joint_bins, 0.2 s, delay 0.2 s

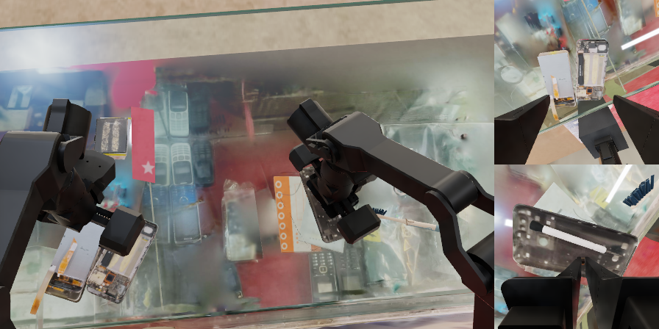R joints 28 116 80 -55 0 93, 320 -124 20, -2 -1 -100, -91 -42 2, 3. L joints -7 93 76 -75 0 21, 274 265 126, -3 1 -100, -47 -88 1, 78. Camera -6 49 920, 42 -4 -91, -9 -100 0

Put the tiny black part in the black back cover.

128 129 128 129 128 128 5 128 128 128 128 128 128 230
